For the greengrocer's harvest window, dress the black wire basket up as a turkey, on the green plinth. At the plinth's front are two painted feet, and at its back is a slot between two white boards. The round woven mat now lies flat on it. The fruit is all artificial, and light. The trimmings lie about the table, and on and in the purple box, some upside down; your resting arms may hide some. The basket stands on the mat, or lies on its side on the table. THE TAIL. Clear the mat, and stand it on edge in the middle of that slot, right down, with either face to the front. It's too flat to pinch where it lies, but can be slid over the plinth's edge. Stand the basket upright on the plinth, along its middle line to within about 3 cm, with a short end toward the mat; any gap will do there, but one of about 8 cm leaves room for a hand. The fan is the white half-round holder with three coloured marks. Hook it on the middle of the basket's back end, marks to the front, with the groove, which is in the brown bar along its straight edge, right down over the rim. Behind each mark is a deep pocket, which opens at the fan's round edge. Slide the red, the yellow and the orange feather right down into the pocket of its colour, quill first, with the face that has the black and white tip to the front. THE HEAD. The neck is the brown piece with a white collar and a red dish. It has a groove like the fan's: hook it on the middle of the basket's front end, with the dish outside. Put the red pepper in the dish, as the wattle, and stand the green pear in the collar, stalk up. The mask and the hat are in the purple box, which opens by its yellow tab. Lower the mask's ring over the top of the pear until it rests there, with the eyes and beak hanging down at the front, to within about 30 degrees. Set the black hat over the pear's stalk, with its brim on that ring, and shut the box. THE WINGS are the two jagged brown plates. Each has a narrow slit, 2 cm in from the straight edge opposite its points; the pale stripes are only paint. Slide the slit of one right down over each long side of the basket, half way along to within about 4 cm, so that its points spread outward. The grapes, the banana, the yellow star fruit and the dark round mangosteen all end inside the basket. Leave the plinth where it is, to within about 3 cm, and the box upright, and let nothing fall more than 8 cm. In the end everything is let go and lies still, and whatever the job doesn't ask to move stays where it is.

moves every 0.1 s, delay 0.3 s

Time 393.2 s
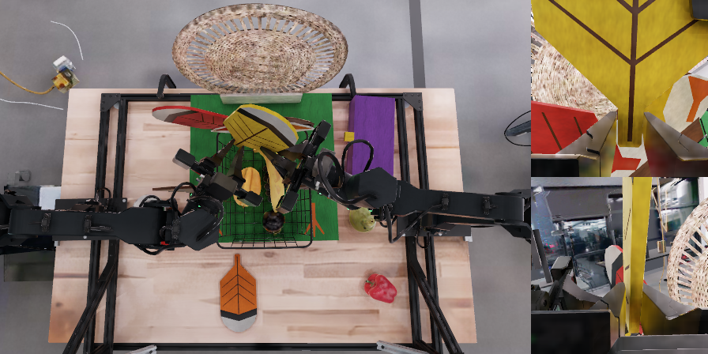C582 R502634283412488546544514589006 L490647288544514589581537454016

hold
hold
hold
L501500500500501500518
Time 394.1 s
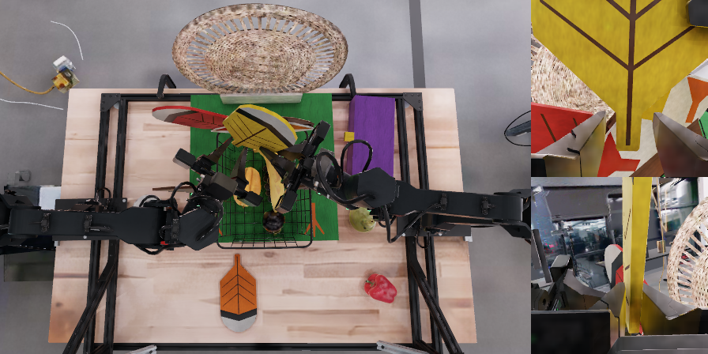C582 R501634283412488546545514588006 L490646288544514589581537454032

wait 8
L496500493
L489498476499500500500
L481496464
L482494470
L490496486
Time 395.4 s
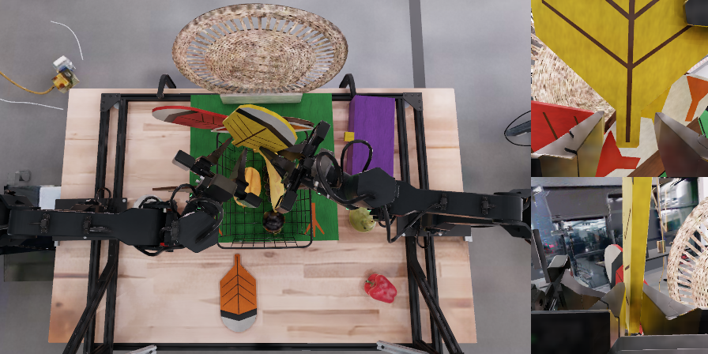C582 R501634283412488546545514588006 L489646285544514589581537454032

L498499498
hold
hold
hold
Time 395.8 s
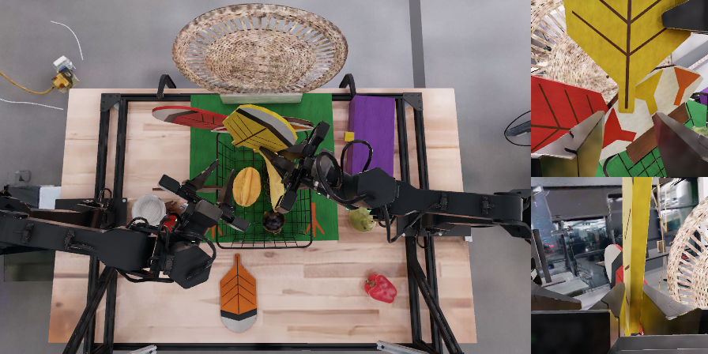C582 R501634283412488546545514588006 L484645276544514589581536454032

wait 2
L503503494501504504500
L512510476502513513500
L520520452504525524500
L521529430506536532500
L514536415509544537500
L502540406512548538500
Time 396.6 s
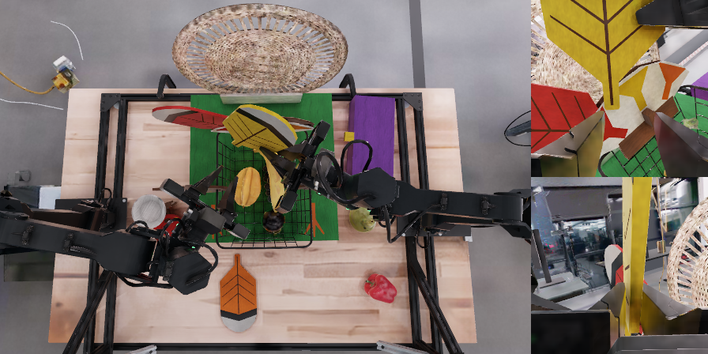C582 R501634283412488546545514588006 L487647270552518584571546446032

L489540409513547536500
L480536419513543531500
L477528438510535523500
L483516463506522514500
